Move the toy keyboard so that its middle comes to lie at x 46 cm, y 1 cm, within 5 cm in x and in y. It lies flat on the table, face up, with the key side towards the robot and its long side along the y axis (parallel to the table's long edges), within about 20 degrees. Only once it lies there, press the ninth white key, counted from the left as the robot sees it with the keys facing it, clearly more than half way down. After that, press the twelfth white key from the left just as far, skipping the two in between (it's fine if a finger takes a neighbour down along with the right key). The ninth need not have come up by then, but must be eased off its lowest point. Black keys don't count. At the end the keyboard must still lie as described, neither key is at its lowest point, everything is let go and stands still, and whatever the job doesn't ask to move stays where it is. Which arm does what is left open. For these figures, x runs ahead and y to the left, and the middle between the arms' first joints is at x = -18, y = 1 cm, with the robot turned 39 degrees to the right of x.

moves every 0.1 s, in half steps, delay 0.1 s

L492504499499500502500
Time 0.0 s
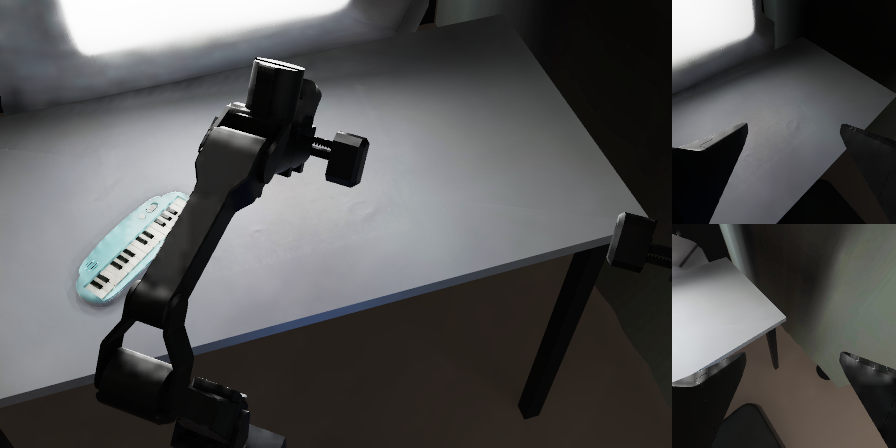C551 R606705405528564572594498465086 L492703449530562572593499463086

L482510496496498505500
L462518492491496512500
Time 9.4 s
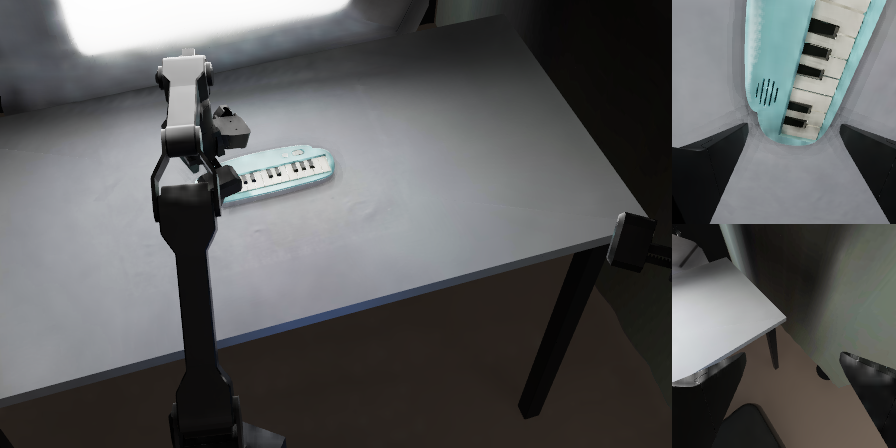C551 R606705405528564572594498465085 L444768485499600501552501414086

L535468504510508502500
L565490509513514500460
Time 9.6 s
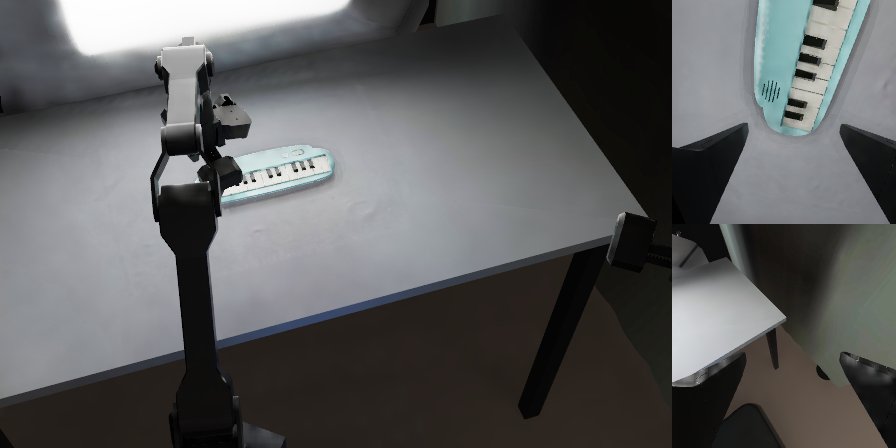C551 R606705405528564572594498465085 L446763486499600505550505414086

L581500511515518499460
L589506514518518498460
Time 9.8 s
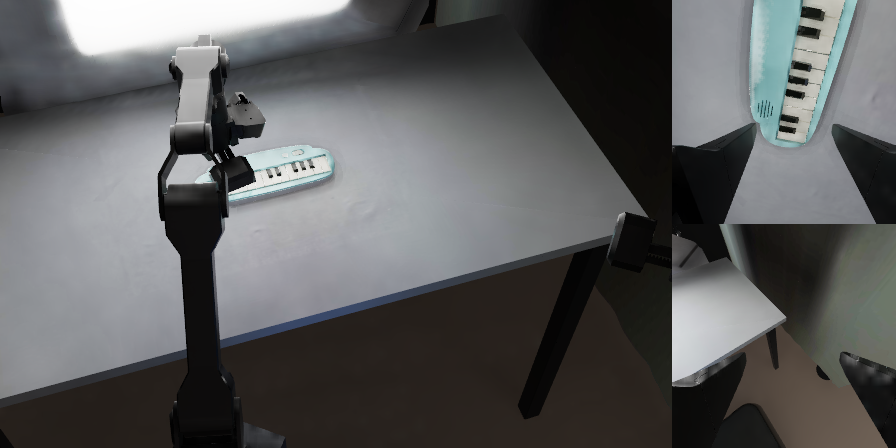C551 R606705405528564572594498465085 L452763487499600510545509411060

L587504513518518498460
L573502510513516499472
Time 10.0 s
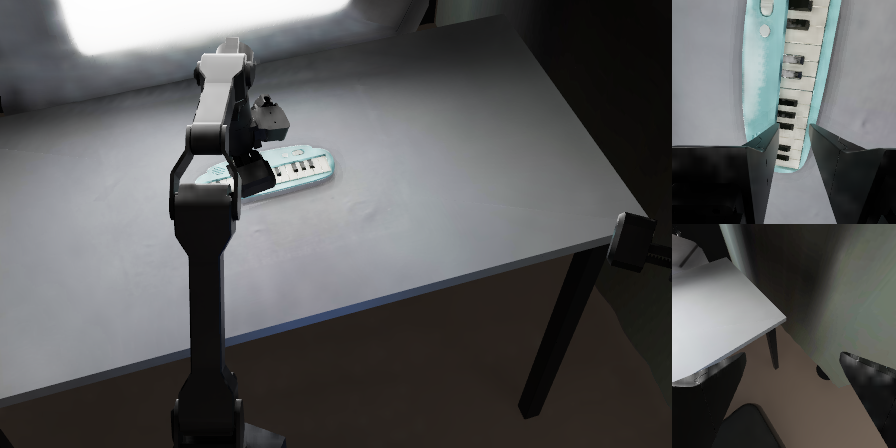C551 R606705405528564572594498465085 L462763488501599516539514409021

L561502508511514498484
L541502505507510498500
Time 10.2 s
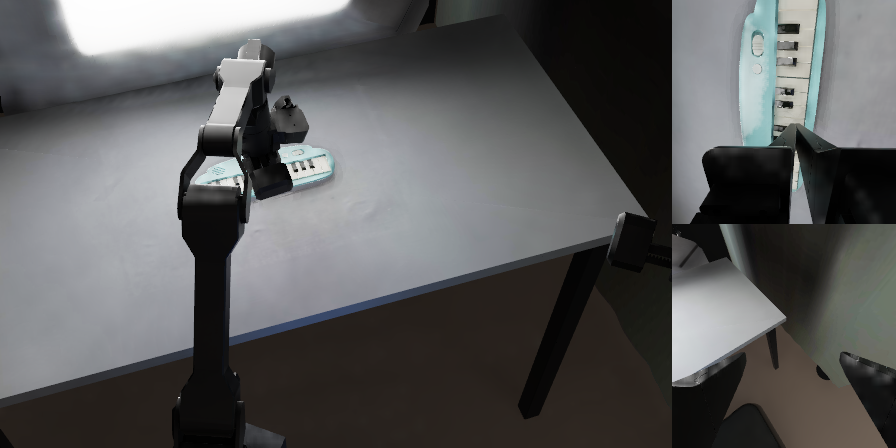C551 R606705405528564572594498465085 L469764489502598520534518408000

L525500503504506500500
L511500500
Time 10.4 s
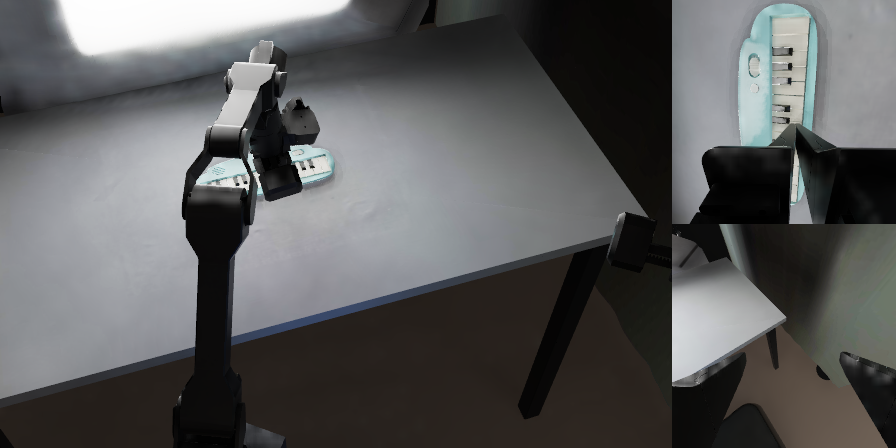C551 R606705405528564572594498465085 L472764490503597522532520407000

hold
hold
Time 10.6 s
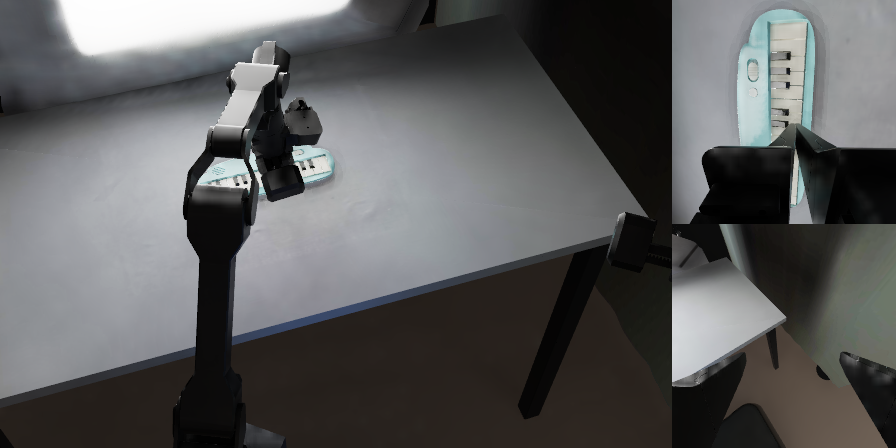C551 R606705405528564572594498465085 L473764490504597523531521407000

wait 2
L499512502
L502522505
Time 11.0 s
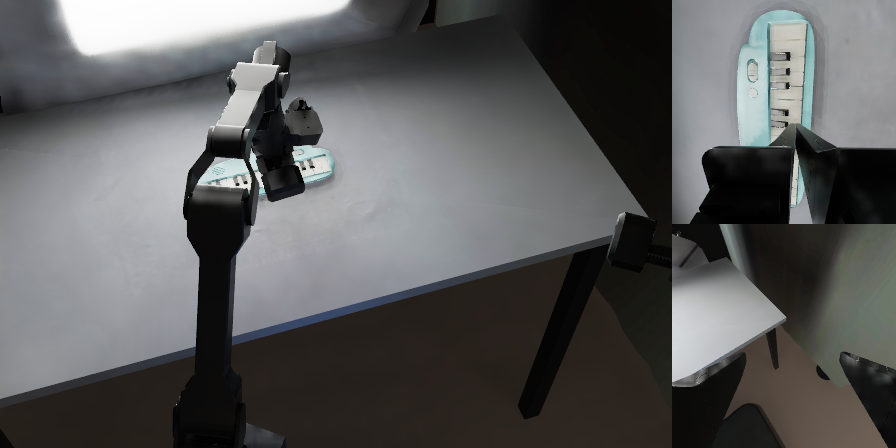C551 R606705405528564572594498465085 L473764490504597523531521407000

L499530504
L500534500500502500500
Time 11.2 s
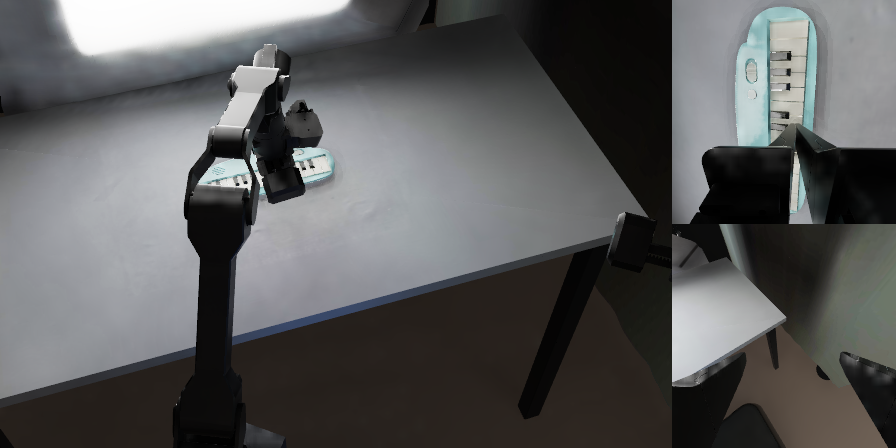C551 R606705405528564572594498465085 L473766490504597523531521407000

L500526500
L500520500
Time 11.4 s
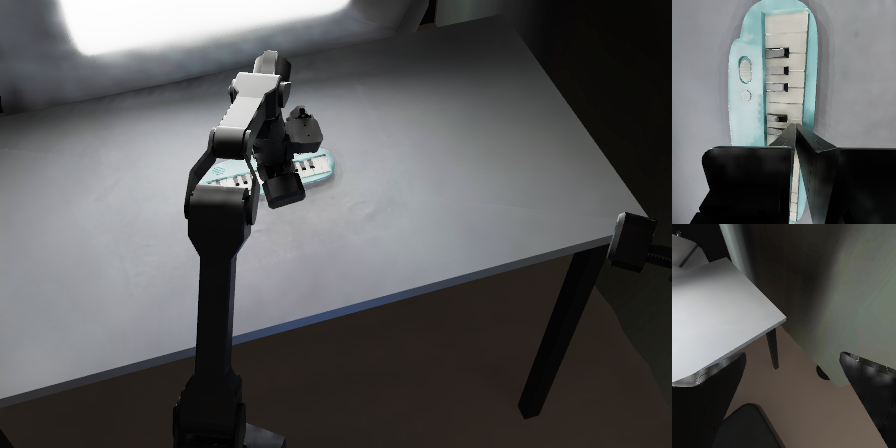C551 R606705405528564572594498465085 L473769490504597523531521407000

L498510499
L499506497
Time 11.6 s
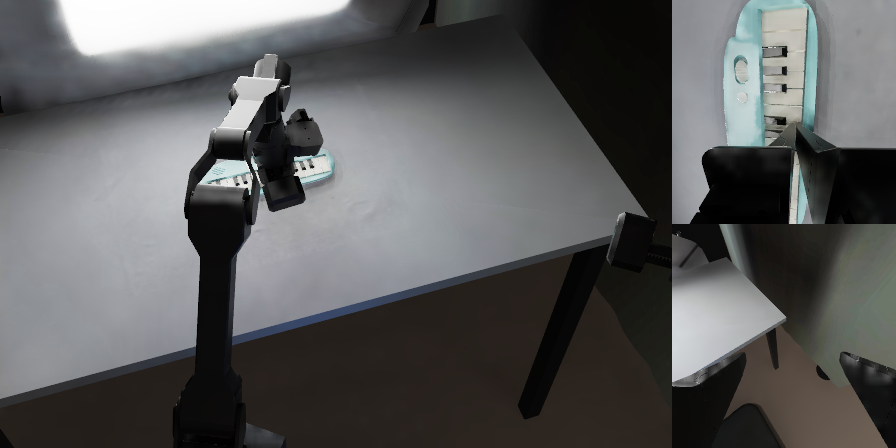C551 R606705405528564572594498465085 L473770490504597524531521407000

L498506499
L500504500
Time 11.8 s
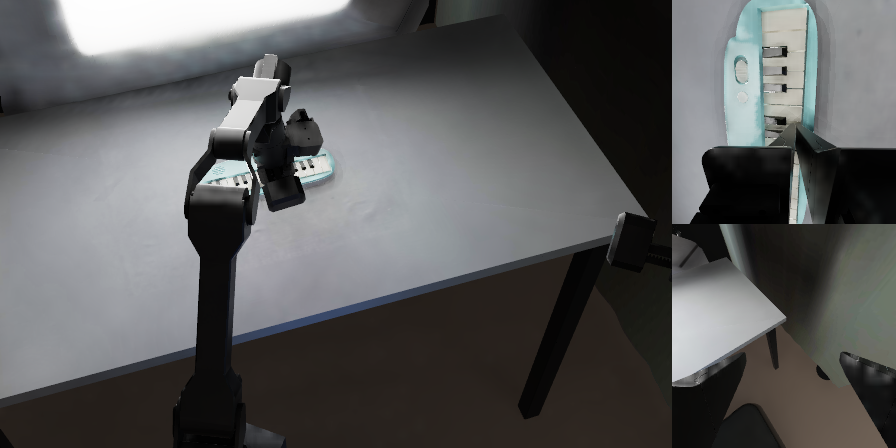C551 R606705405528564572594498465085 L473770490504597524531522407000

L500504500
L501504498
L501504498
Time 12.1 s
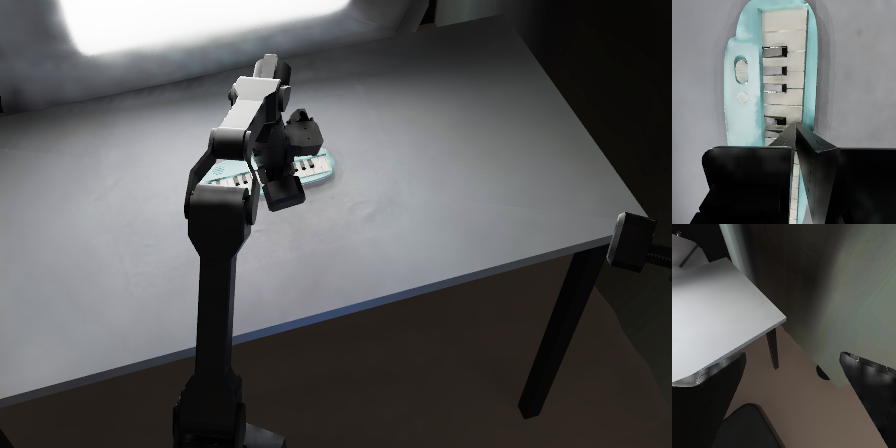C551 R606705405528564572594498465085 L473770490504597524531522407000

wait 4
L498504499
L498492499
L498480499
L507468503
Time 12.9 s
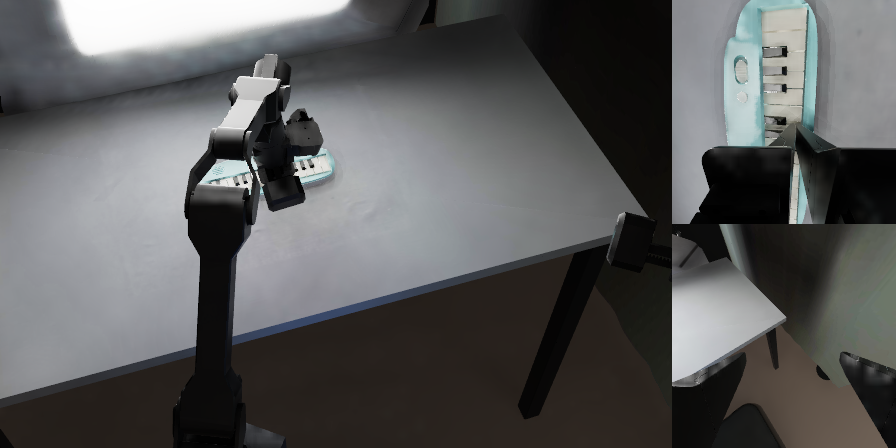C551 R606705405528564572594498465085 L473770490504597523531521407000

L513462505
L534472513
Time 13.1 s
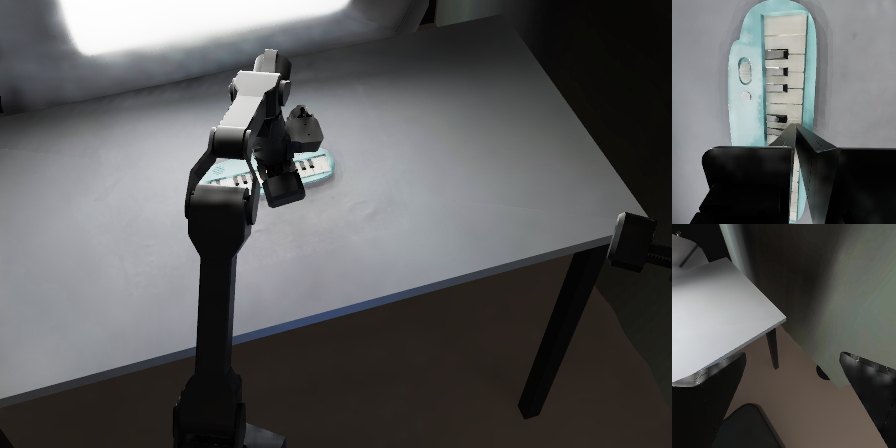C551 R606705405528564572594498465085 L474767490504597523530520407000

L551486519
L548504516
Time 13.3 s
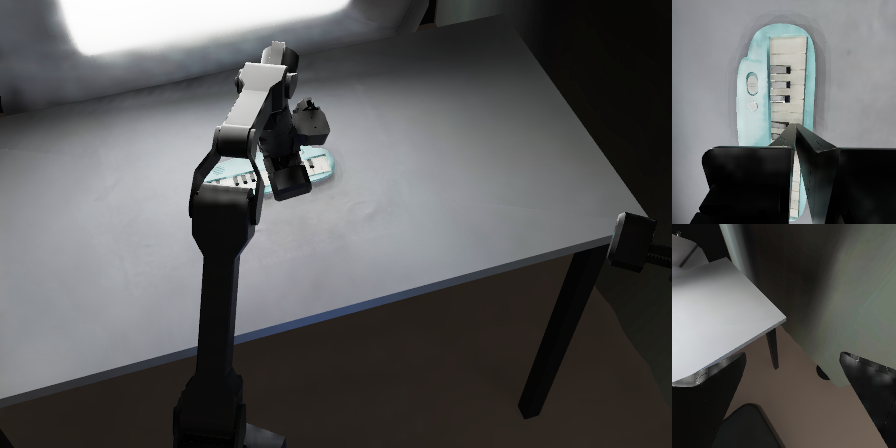C551 R606705405528564572594498465085 L478765492504597523530521407000

L536510511
L514518507
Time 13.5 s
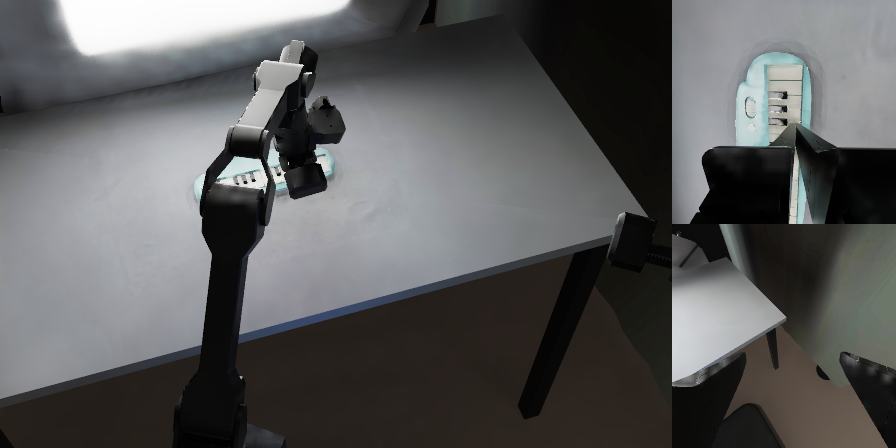C551 R606705405528564572594498465085 L483766493504597523530520407000

L505520504
L502520501
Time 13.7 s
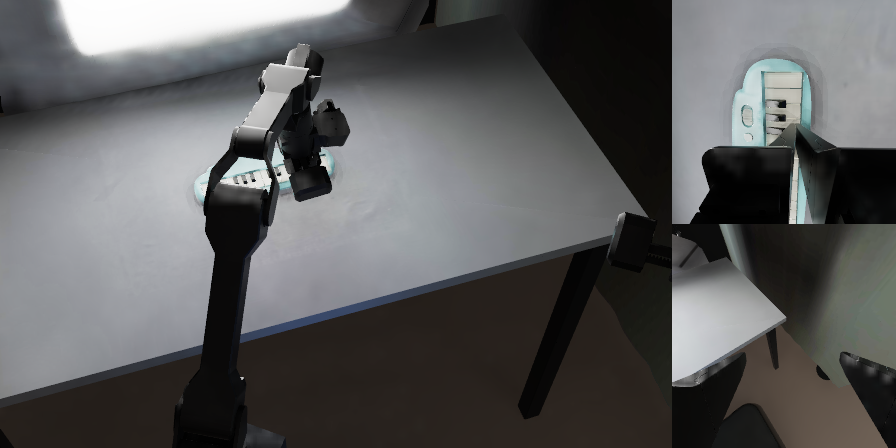C551 R606705405528564572594498465085 L484769493504597523530520407000

L499516502
L500506500
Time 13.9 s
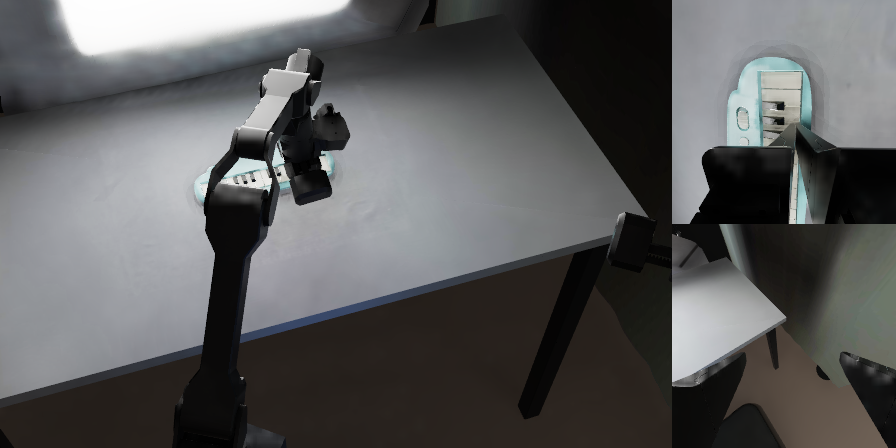C551 R606705405528564572594498465085 L484770493504597523530521407000

hold
hold
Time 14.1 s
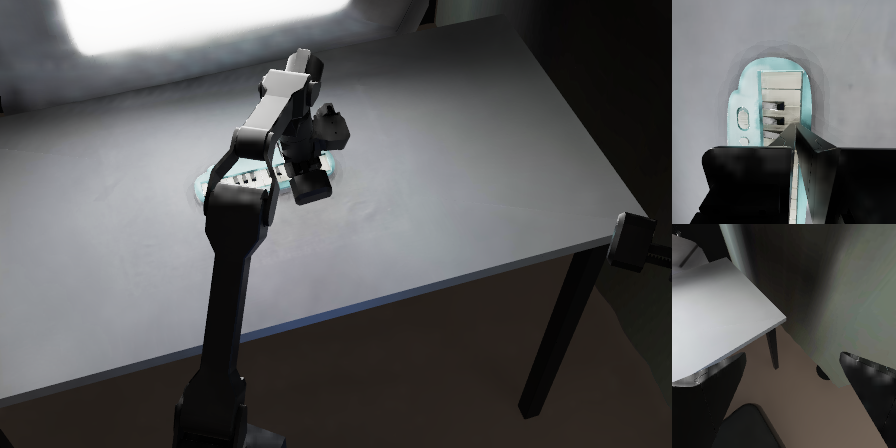C551 R606705405528564572594498465085 L484770494504597524530521407000

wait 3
L499492497
L498484499
L499456497
